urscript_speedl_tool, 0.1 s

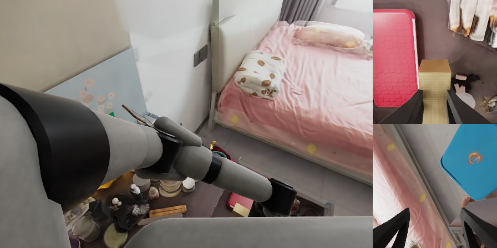R 514 539 95, 59 77 25, -71 64 -29, 59. L 227 640 186, 5 100 -4, -53 -1 -85, 24. Base. Camera 625, 0 72 69, 100 1 0

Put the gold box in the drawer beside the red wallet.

speedl(in_tool([0.000, 0.000, 0.000, 0.00, 0.00, 0.00]), a=5) # right
rq_move(86) # right
speedl(in_tool([-0.010, 0.005, 0.167, -0.02, 0.03, 0.00]), a=5) # left
rq_move(201) # left
set_base([0.000, 0.000, 0.00])
